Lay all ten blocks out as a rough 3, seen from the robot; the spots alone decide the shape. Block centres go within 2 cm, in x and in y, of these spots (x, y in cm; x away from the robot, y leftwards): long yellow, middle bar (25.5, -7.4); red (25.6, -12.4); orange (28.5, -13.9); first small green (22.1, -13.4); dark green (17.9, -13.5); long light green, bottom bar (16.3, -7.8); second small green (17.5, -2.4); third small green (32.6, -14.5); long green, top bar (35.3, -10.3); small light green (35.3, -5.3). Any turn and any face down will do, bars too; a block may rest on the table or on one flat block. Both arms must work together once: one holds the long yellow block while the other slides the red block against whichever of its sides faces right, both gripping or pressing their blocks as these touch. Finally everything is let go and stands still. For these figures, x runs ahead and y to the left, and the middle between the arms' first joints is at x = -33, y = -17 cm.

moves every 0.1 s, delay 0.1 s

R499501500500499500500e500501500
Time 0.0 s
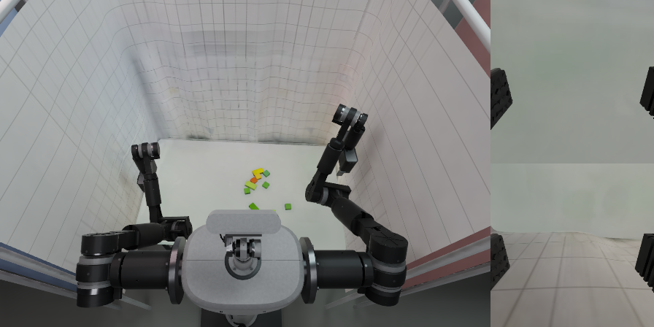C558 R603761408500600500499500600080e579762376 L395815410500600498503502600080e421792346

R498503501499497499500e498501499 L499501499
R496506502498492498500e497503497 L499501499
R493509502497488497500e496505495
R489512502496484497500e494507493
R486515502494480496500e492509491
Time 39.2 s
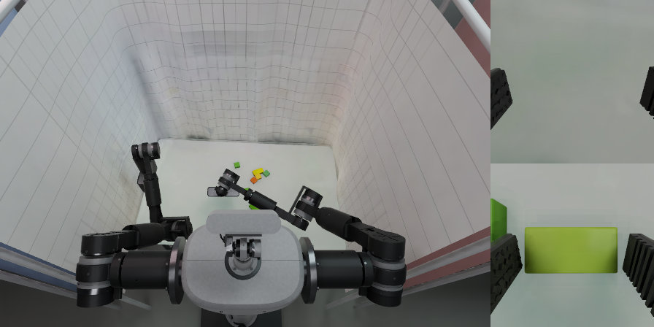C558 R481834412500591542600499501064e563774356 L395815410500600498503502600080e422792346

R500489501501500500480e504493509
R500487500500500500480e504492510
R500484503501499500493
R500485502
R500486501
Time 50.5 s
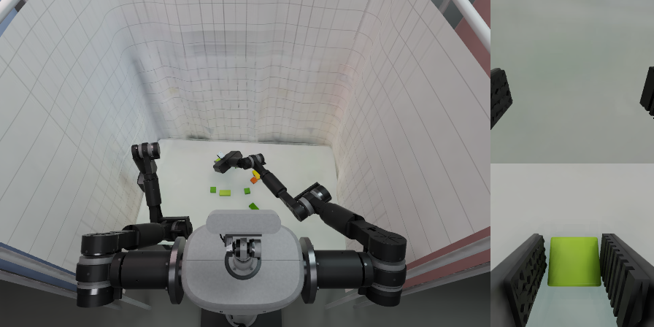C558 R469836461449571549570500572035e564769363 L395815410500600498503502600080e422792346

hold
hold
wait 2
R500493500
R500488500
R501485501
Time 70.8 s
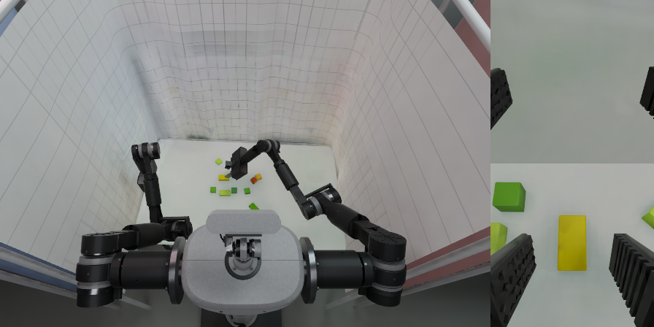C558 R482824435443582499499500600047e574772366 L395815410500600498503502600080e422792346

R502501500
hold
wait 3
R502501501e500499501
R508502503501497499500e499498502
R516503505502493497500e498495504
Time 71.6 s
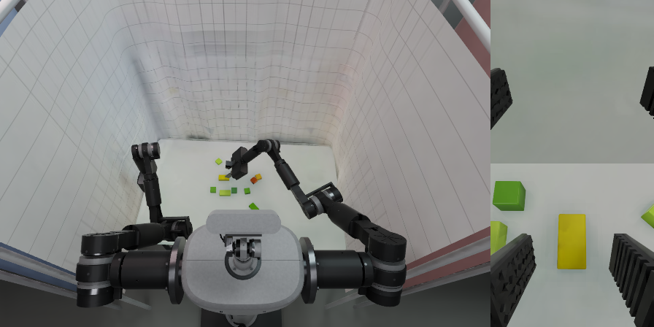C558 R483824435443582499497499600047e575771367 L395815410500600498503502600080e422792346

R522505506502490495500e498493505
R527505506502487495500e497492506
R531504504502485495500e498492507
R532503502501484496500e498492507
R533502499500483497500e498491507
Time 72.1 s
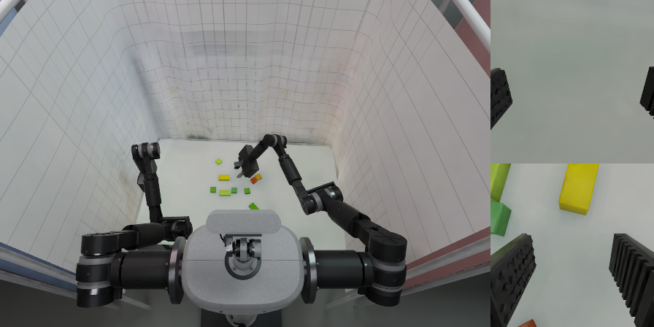C558 R498828437453587490473496596047e575768369 L395815410500600498503502600080e422792346

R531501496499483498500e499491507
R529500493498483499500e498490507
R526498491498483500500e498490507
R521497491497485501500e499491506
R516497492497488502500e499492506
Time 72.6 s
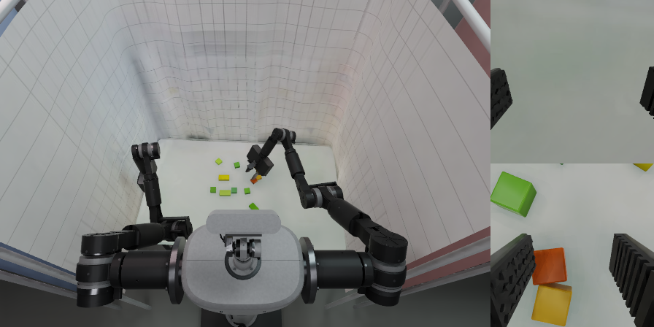C558 R514829434461588473443499582047e574764373 L395815410500600498503502600080e422792346

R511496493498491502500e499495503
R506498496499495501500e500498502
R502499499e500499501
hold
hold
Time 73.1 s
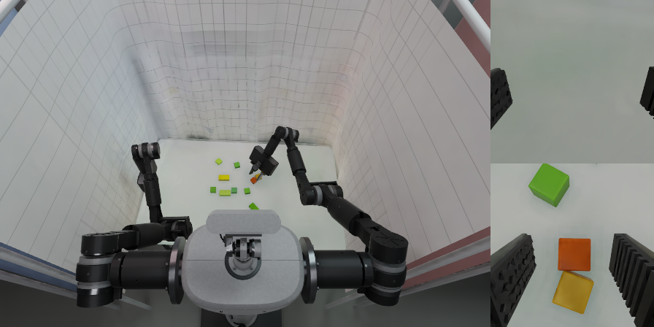C558 R518827431463587467434500575047e573762374 L395815410500600498503502600080e422792346

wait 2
R499504500500500500506
R499509500500500500506
R499510500500501500493
R499510500500501500491
R500509499
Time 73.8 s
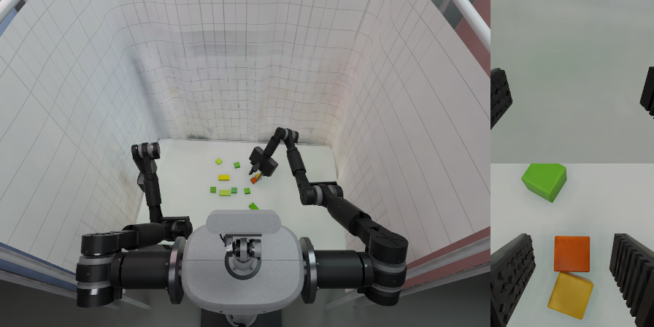C558 R518830432463587467434500575046e574761374 L395815410500600498503502600080e422792346

R500507499
R500506500e506497504
R500505500e507497504
R503508501
R501509500
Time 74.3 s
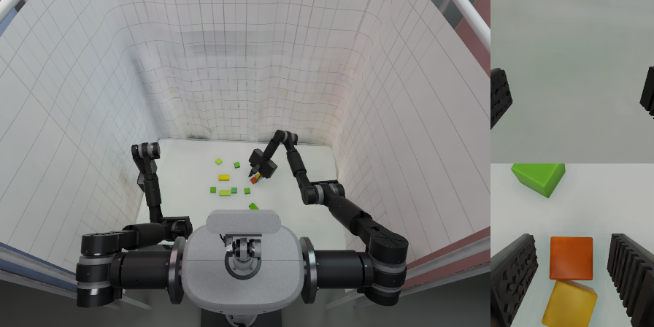C558 R517834431462587467434500575044e575761375 L395815410500600498503502600080e422792346

R500507500
R500505500
R501502500499500500472
R501501500500500500472
R500499500500500500488
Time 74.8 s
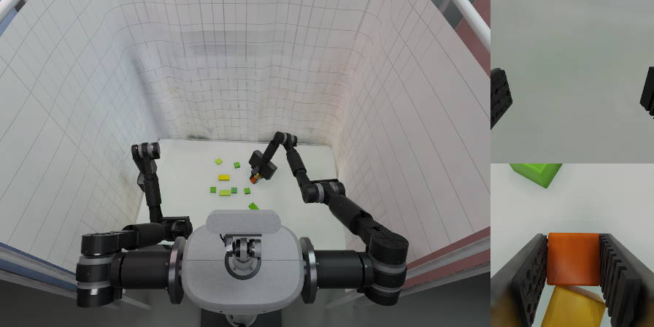C558 R517837432462587467434500575027e575760376 L395815410500600498503502600080e422792346

R500500500500500500490
R500500500500500500490
R500500500500500500490
R500494500
R500488500
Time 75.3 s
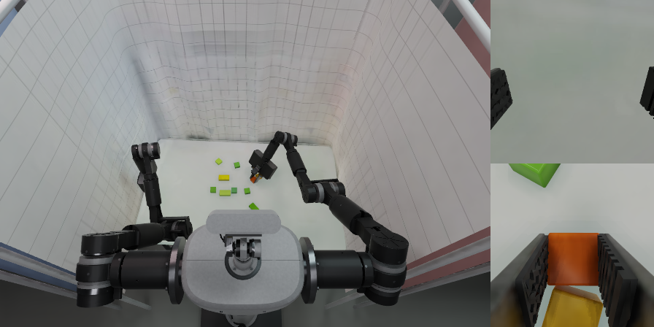C558 R517836431462587467434500575027e575760376 L395815410500600498503502600080e422792346

R500489501
R500490500
R500488500
R500486501
R500486501e507501501
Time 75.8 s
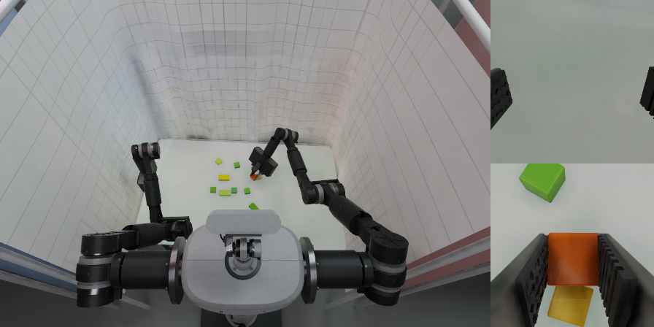C558 R517830432462587467434500575027e575761375 L395815410500600498503502600080e422792346

R500486500e507500502
R503487501
R501486501
R500489501
R500495501
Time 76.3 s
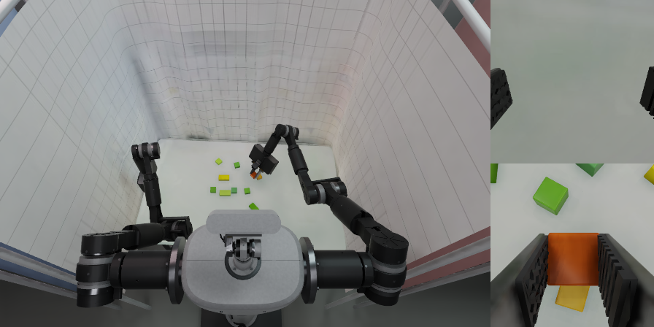C558 R517823431462586467434500575027e577761376 L395815410500600498503502600080e422792346

hold
hold
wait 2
R498501500500502500490e500502499
R493504502501506499490e498505496
R488509504501511497490e496509493
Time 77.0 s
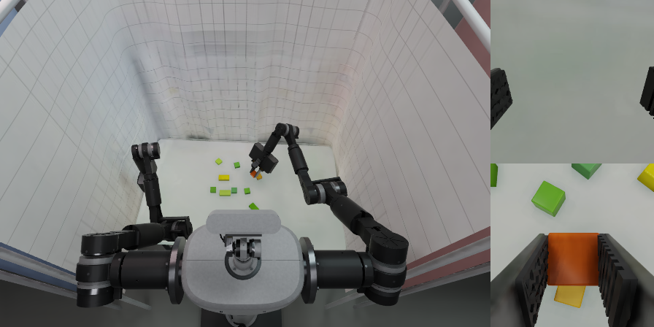C558 R517822432462587468436500577027e577762375 L395815410500600498503502600080e422792346

R481512504501516497490e495513490
R476512504502519498490e494516486
R473512503501521499490e493518484
R470510502501522500490e493517484
R469506501501521502490e493517483
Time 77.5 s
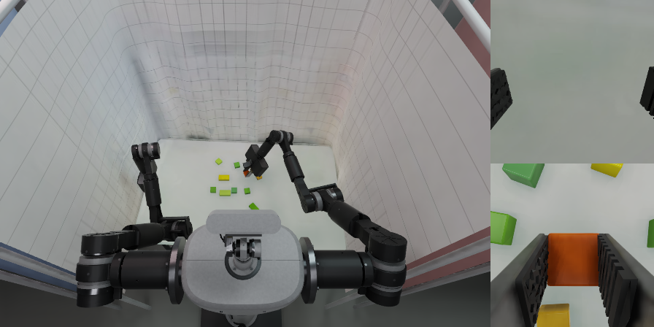C558 R506827436457589485467500594027e574769369 L395815410500600498503502600080e422792346

R471504500500519503490e494515484
R475502499499517503490e494512486
R480500498499513503490e496510489
R487500497500507502490e498506493
R495501498e499503497
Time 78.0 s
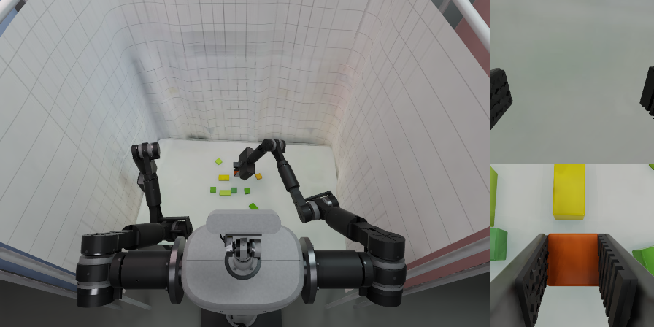C558 R493828436451587499498500600027e572775363 L395815410500600498503502600080e422792346

hold
hold
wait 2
L503500504e499500501
L512500517503501499500e497499503
L526499532506503498500e495497506
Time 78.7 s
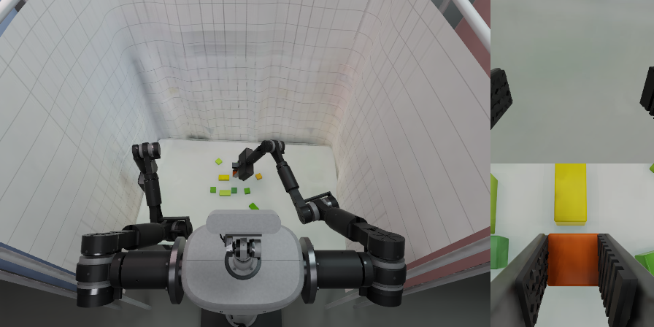C558 R492828436450587500499500600027e572776362 L397815411501600498503502600080e421792347

L541499543508504496500e493496510
L555499547508505494500e492494512
L566500545507505493500e490492515
L576501539505504491500e489491516
L582504528502502489500e489490516
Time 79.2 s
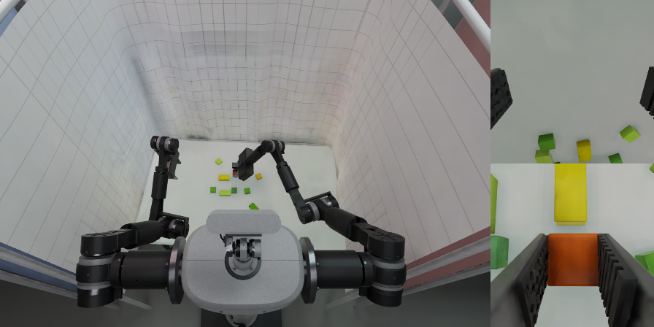C558 R492828436450587500499500600027e572776362 L425815434513599512508487599080e417789352

L582508516499501489500e490490516
L578512504495500490500e490490515
L569514495493498491500e491490515
L557515490492497492500e492491512
L544515487492497494500e494492510
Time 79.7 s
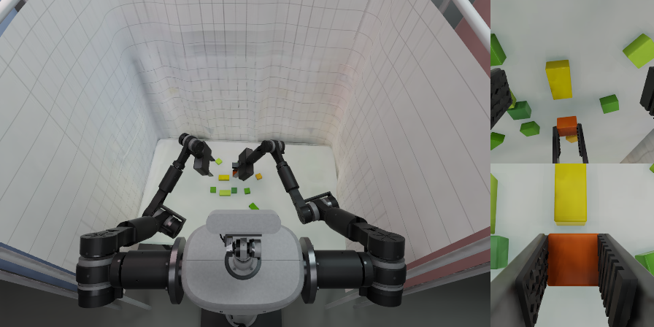C558 R492828436450587500499500600027e572776362 L467820438533594506503492600080e413784360

L530512489493497497500e496494508
L516507493496498499500e498496505
L505502498e499499502
hold
hold
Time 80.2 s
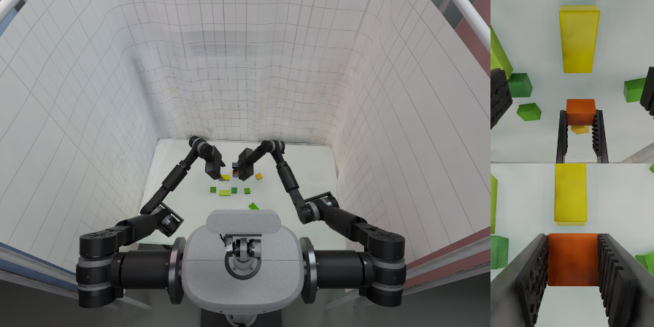C558 R492828436450587500499500600027e572776362 L478824435537593500499500600080e411782362

hold
hold
L498506501500500500464
L497512502500500500464
L496512501500500500480
Re508498505 L498512500e489500502
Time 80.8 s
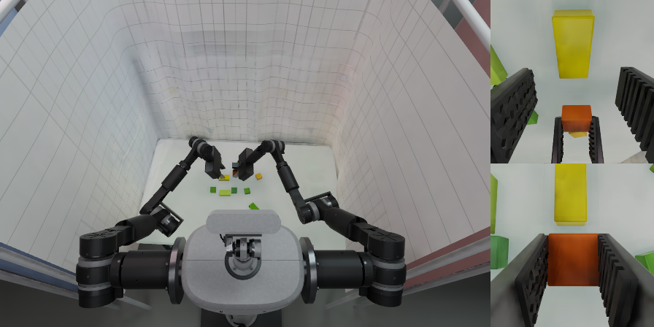C558 R492828436450587500499500600027e572776362 L478826436537593501499499600048e410782362

Re510498506 L498514500e488499503
R503501502 L495513501
R500504500 L498512500
R499508498 L500513500
R499509498 L500513499
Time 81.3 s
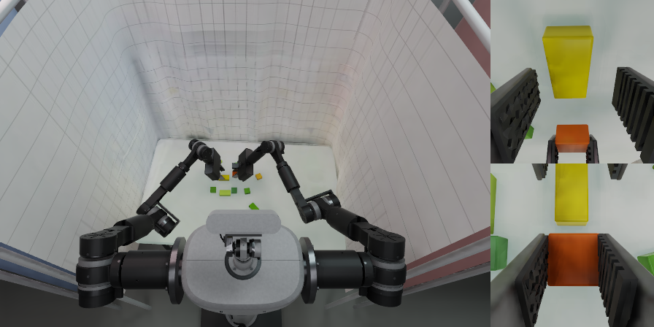C558 R492830435450587500499499600027e574775363 L477832436538593501499499600045e407782363

R499507499e509498505 L500508499e494498502
R499507499e510497506 L500505499e492497503
R502509500 L498504501
R501509500 L499503500
R500508500 L499502499
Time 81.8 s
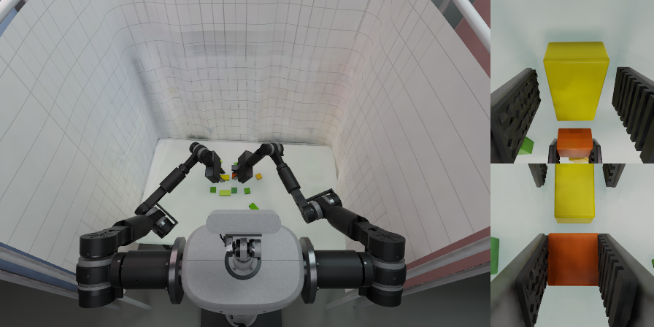C558 R492834435450587500499500600027e575776363 L477837435537593500499500600045e405783362

R500508500 L500502500
R500507499 L500502500500500500472
R500506499e508497505 L500501500500500500472
R500504500e509497506 L500500500500500500487e494497504
R502502501 L500500500500501500490e494496504
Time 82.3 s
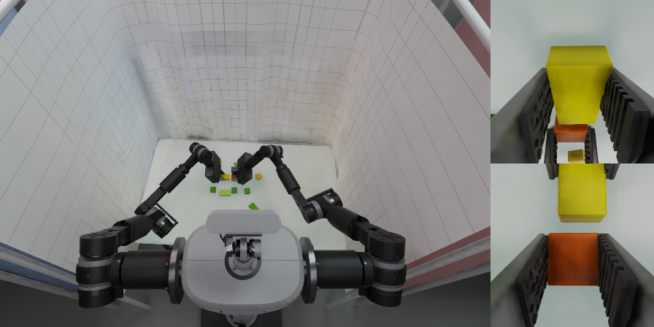C558 R491837435450587500499500600027e576775363 L477837435538593500499500600028e405782362

R500500501 L498501500500501500490
R498501500 L500500500500500500490
R497501500
R496500500
R496500500
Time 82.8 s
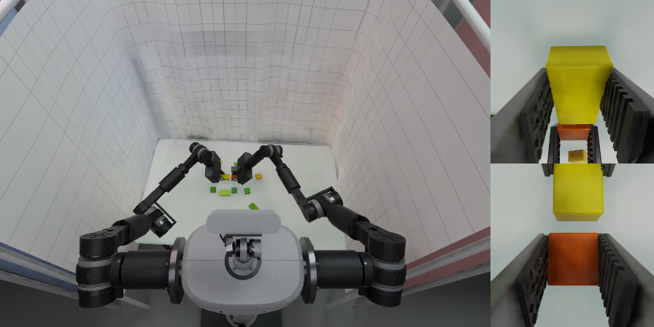C558 R491837435450587500499500600027e576775364 L477837436537593501499500600028e404782363

R497500500e506495506
R498500500e507495507
R501501501 Le495497503
R499501500 Le494497503
L498500500
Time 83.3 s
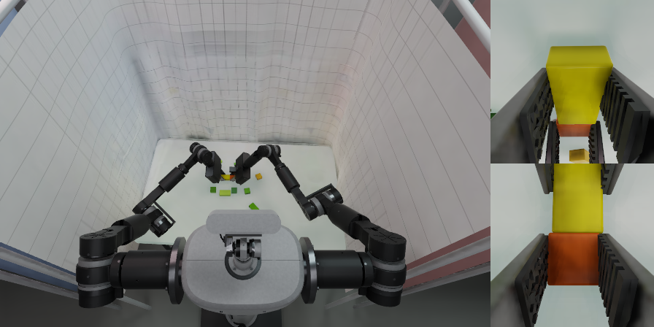C558 R489837435450587500499500600027e576773366 L477837435538593500500500600028e403781364

R499500500
R498501500
R498501500
R499500500e505495506
R498500500e506494506
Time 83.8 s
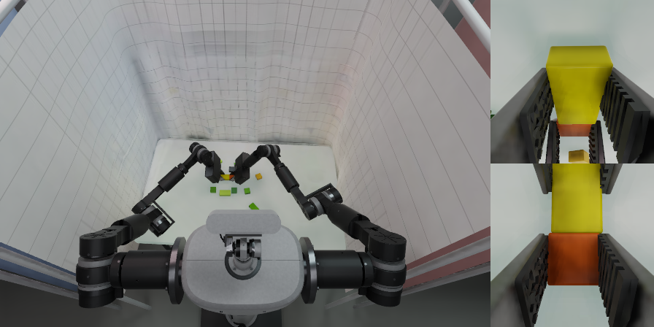C558 R488837435450587500499500600027e576772366 L476837436537593500499500600028e402781364

R500501501
R500501501
hold
hold
hold
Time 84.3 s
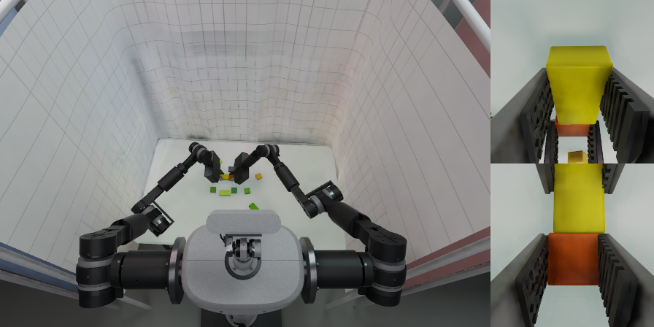C558 R487837435450587500499500600027e576771367 L476837436537593501499500600028e402781364

hold
R500501500499504500490
R500501501499507500490
R500500500500504500490
hold
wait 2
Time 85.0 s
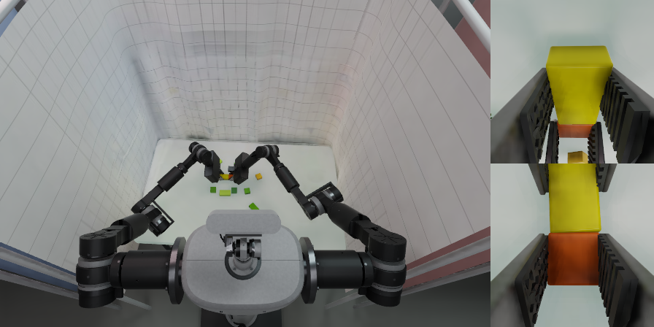C558 R487837436451587502504500600027e577772366 L476837436537593501499499600028e402781364

hold
R501501500500501501514 L500500500500500500514
R501501500500501501506 L500500500500500500514
L500500500500500500506
hold
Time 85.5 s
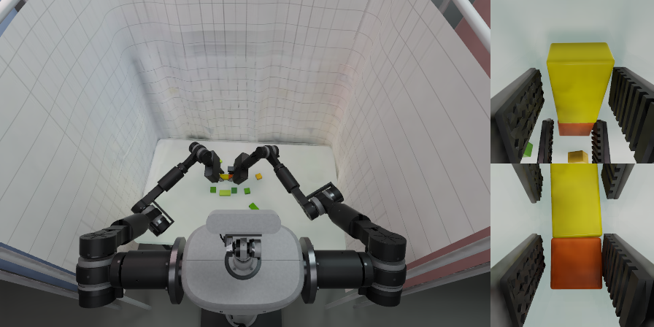C558 R486837435450586503505500600034e577773366 L476837436537593501500499600041e402781364

hold
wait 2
R500494500 L500496500
R500488500 L500491501
R499485501 L500489501
R500490501 L500492500
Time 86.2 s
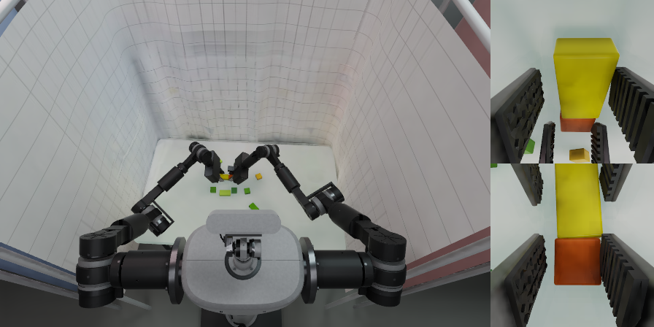C558 R487835435450586502505500600033e578773366 L476836435537593500500500600041e402781364

R500492501500500500540 L498491500
R500492500500500499540 L496488500
R500491501500500500524 L495486501
R500491500e506495506 L495486501
R500491500e507495506 L495486501
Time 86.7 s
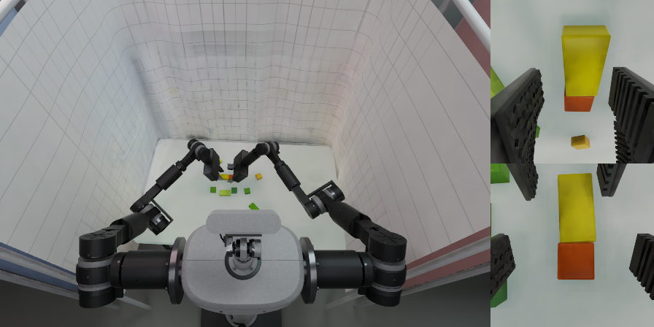C558 R486830435450586502505501600073e578772367 L475830435537593500500500600041e401780365

R502492501 L495486501
R500494501 L497491501
R500498501 L499496501
hold
hold
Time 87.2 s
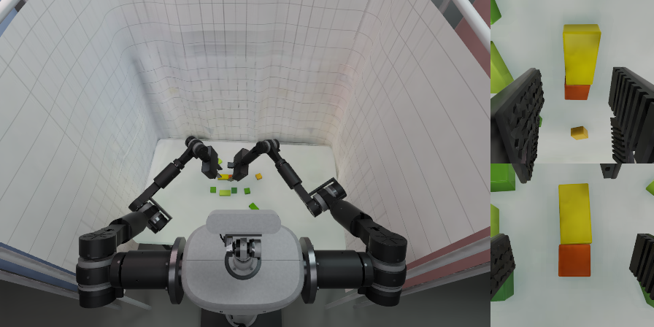C558 R487827435450586502505500600073e580771369 L474825435537593500500500600041e400779366

hold
L494498502501500501500e501501499
L480491506503502504500e506505495
L461484509505503508500e512509491
L444480507505502510500e516512487
L431481499503500511500e518514484
L426484487500498512500e519514482
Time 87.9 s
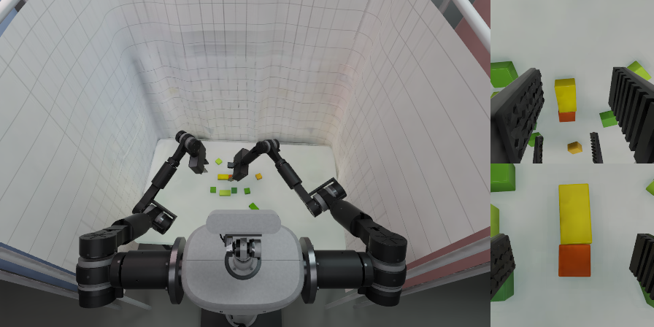C558 R486827435450586502505500600073e580771369 L452818439523597506504493600041e404782363

L432489477496496510500e519513483
L446494473494495507500e516510486
L468498480496496503500e510506491
L490500492e504503496
L498500498
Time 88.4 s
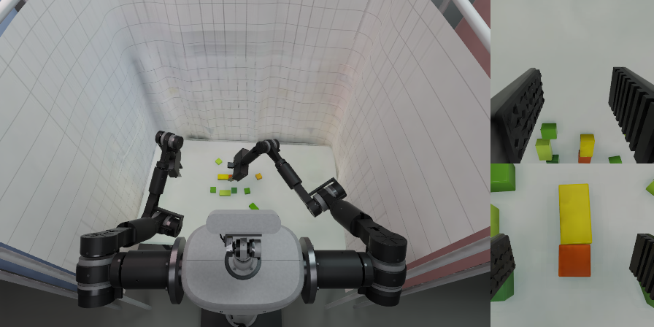C558 R486827435450586502505500600073e580771369 L424813429509600501499499600041e411787356

hold
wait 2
R500500497500498500500e500501499
R502500490499495500500e499505496
R504500481498491501500e498511491
R507500473498487502500e498516486
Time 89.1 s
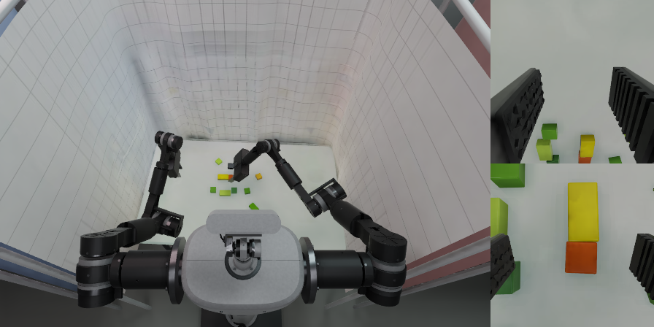C558 R488827432450587499499501600073e580772368 L424813429509600501499499600041e411787356

R511500467497484504500e498520482
R515501462496483505500e497522479
R520501460497482506500e497524476
R525500460497481507500e497524474
R530501460497482507500e497522474
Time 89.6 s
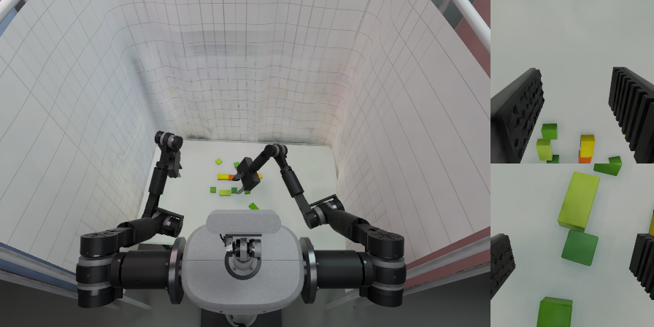C558 R498826411448581475462504592073e579783357 L424813429509600501499499600041e411787356

R532501462497484508500e497521473
R532502464497486508500e498519474
R529502467497488508500e498517477
R525502471498490507500e499513480
R520502478498493505500e499510484
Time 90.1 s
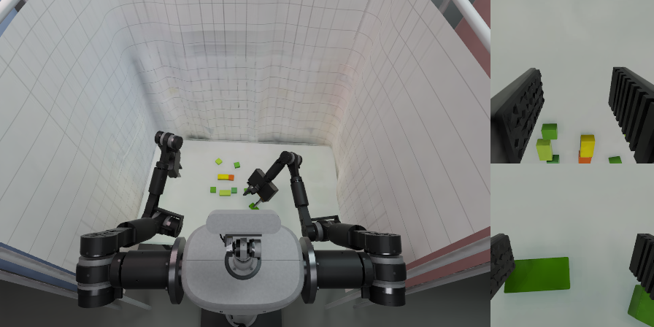C558 R513826395446573458440501580073e578791346 L424813429509600501499499600041e411787356

R512502487499497502500e499506491
R504501496e500502496
hold
hold
hold
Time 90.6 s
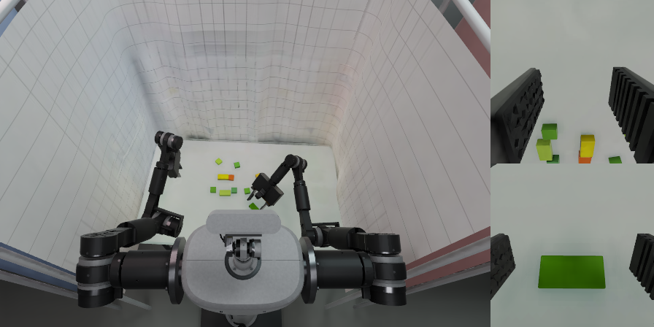C558 R517826390446571455436500577073e578794342 L424813429509600501499499600041e411787356

hold
R500506500
R500511500
R501514499
R501509499
R500510499e510502502
R500512500e512502502
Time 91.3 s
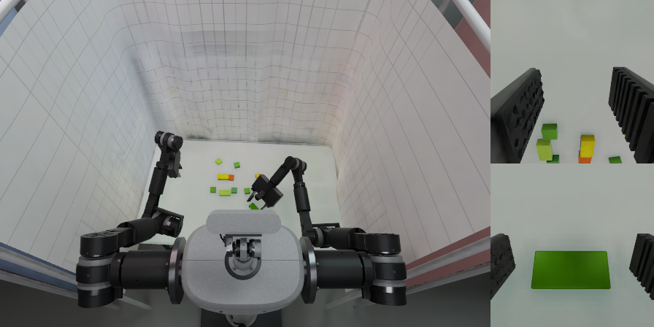C558 R517831390445571455436499577073e579794342 L424813429509600501499499600041e411787356

R503514500
R501508500
R500505500
R500506500
R501504499499500500472
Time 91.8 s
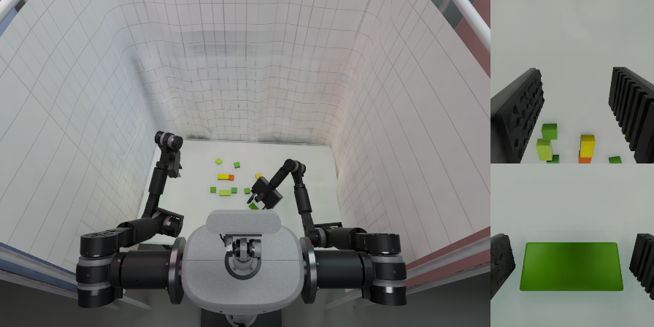C558 R517836390445571455436500577073e581795342 L424813429509600501499499600041e411787356

R501501499499500500472e505500502
R500500500500500500488
R501501501501500500490
R500501500500500500490
R500500500500500500490
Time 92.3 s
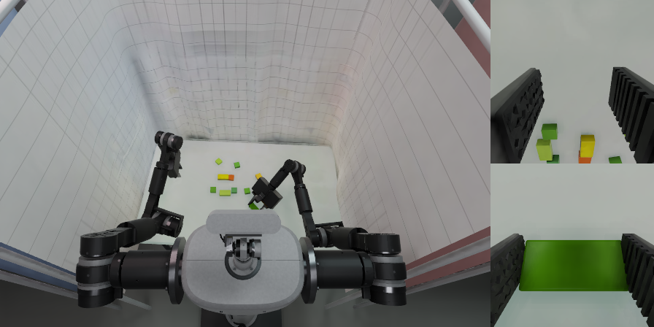C558 R517836390445570455436500577056e583795342 L424813429509600501499499600041e411787356

R500494500
R500488500
R500489501
R500489501
R499486500
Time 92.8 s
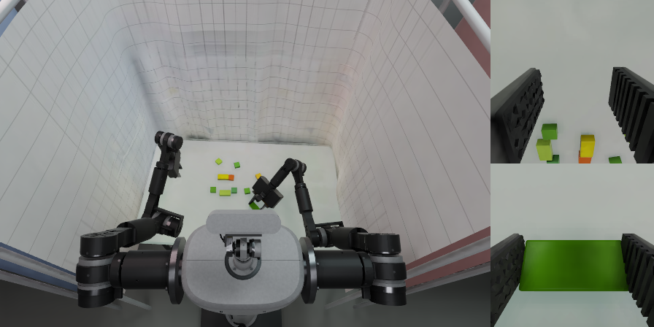C558 R518833390446571455436500577056e583795342 L424813429509600501499499600041e411787356

R499485500
R499485501e505498505
R500491501e507498505
R501498501
hold
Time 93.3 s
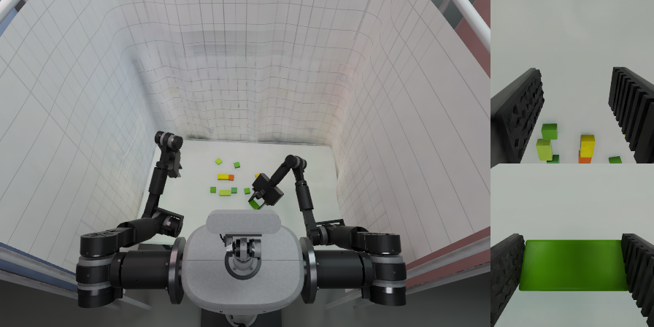C558 R517827390445570455436500577056e583794344 L424813429509600501499499600041e411787356

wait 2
R496499506500503499490e496498501
R488498522501512496490e486495502
R478494542503522493490e473491502
R472488556503530493490e463487503
R472483562502535494490e458483502
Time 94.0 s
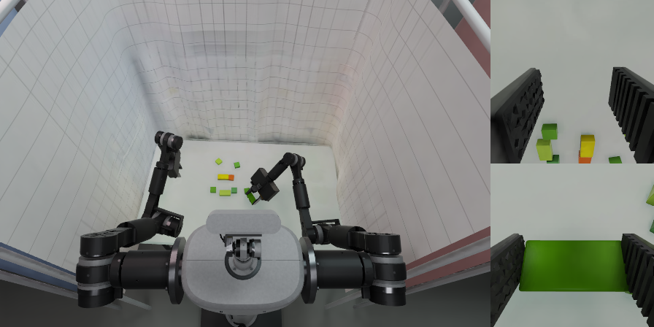C558 R512826403443577470457503590056e576792344 L424813429509600501499499600041e411787356

R478481561502536495490e457481501
R485481554501532497490e461481500
R490484541500526498490e469483500
R494489524500516499490e480489500
R496494509500505501490e492495499
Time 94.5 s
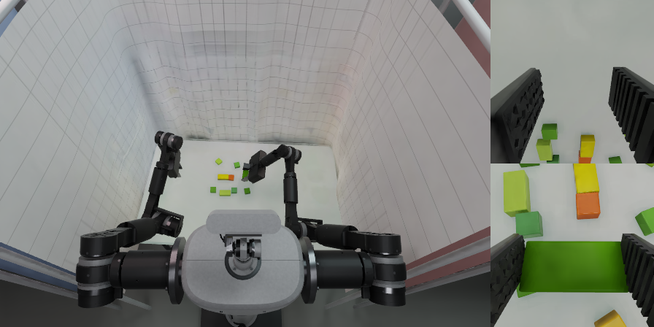C558 R504819430443582505513503599056e559784345 L424813429509600501499499600041e411787356

R498498502
hold
hold
hold
R500500500500501499490e500500499
R498501502500502499490e500500500
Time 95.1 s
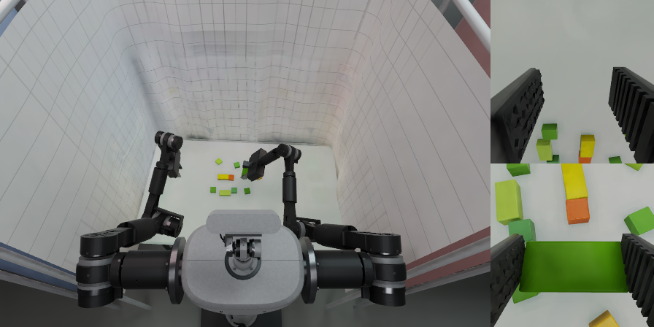C558 R504819432443582507516503599056e557782345 L424813429509600501499499600041e411787356

R496502504499504498490e501500501
R495503506498507497490e501499502
R494503508499508497490e501499503
R492504509499510496490e502498503
R491505510498512495490e503498505
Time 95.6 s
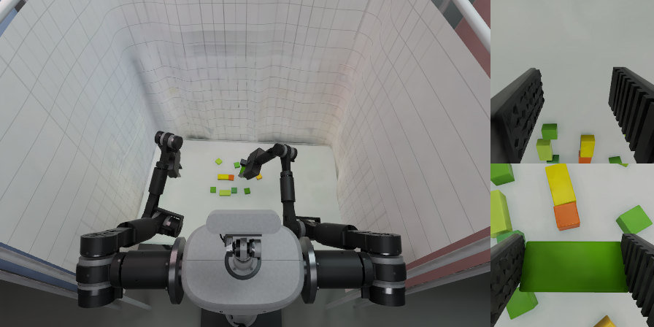C558 R501819435447584512528504596056e557782346 L424813429509600501499499600041e411787356

R490505512499512495490e503497506
R491506514500513495490e504497506
R490506514500515496490e504497506
R490505514501516496490e504497506
R491506516503516496490e505497507
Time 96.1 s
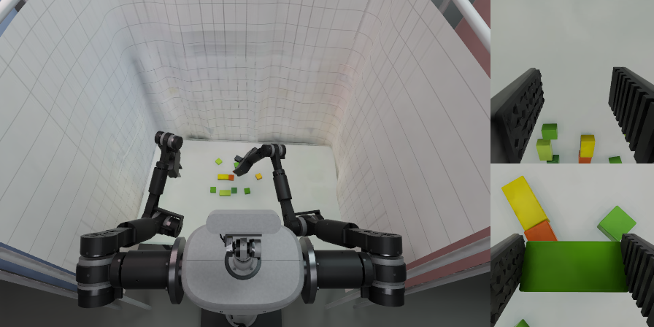C558 R496823442459588523553503585056e559780349 L424813429509600501499499600041e411787356

R491506516504516497490e505497507
R492505516504516498490e505496507
R492505516505516499490e505496508
R493504517506515500490e506496508
R493504516506514501490e506496508
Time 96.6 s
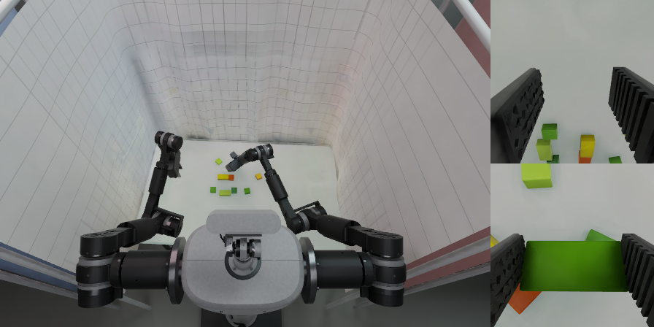C558 R491826451471587540577496563056e561779352 L424813429509600501499499600041e411787356

R494503515507514502490e506496507
R495503514507513502490e505496507
R496503513507511503490e505496507
R496501513507510504490e505496507
R497502512506509504490e505496506
